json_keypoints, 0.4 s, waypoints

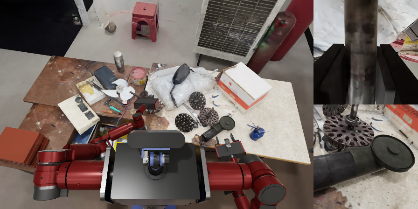R 286 -432 159, 92 0 -38, 12 -95 29, 78. L 601 29 132, 82 -29 -50, 18 95 -25, 16. Camera -141 4 1255, 52 -1 -85, 0 -100 1
{"right": {"points": [174.9, -431.6, 204.7, 279.9, -385.4, 144.5, 291.5, -478.2, 172.9]}, "left": {"points": [503.0, 63.5, 192.0, 604.6, 46.5, 127.8, 598.2, 12.0, 137.0]}}

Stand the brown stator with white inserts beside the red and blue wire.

{"left": {"points": [495.2, 62.3, 201.1, 595.1, 36.6, 139.0, 591.4, 17.7, 144.1]}}
